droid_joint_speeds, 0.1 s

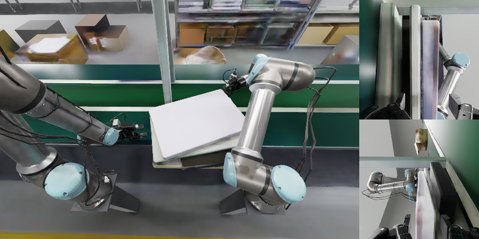R joints 70 -29 55 -25 -53 -270, 578 -285 112, -55 83 1, -1 0 -100, 48. L joints 71 -76 151 -75 -208 270, 277 179 104, 15 -99 0, -1 0 100, 70. Camera -124 -23 744, 60 2 -80, 2 -100 -1

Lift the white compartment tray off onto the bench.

[0.04, -0.08, 0.17, -0.09, 0.04, 0.00, 0.45, 0.00, 0.00, 0.00, 0.00, 0.00, 0.00, 0.20]
